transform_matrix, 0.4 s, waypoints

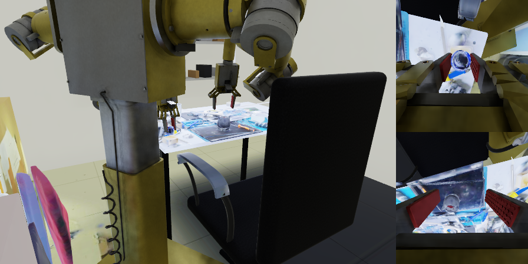R 498 -83 148, 16 14 -98, -69 72 -1, 78. L 333 101 67, -6 -15 -99, -93 36 0, 33. Camera -509 -525 384, 83 47 -31, 50 -87 0
right matrix: -0.702 -0.695 0.157 0.498 -0.680 0.719 0.142 -0.083 -0.212 -0.007 -0.977 0.148; gripper: 0.078
left matrix: -0.358 -0.931 -0.063 0.333 -0.919 0.364 -0.150 0.101 0.163 0.004 -0.987 0.067; gripper: 0.033

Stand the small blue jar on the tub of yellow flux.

right matrix: -0.697 -0.699 0.160 0.498 -0.683 0.715 0.149 -0.083 -0.218 -0.006 -0.976 0.148; gripper: 0.080
left matrix: -0.356 -0.932 -0.061 0.332 -0.919 0.361 -0.158 0.100 0.170 0.000 -0.985 0.051; gripper: 0.028
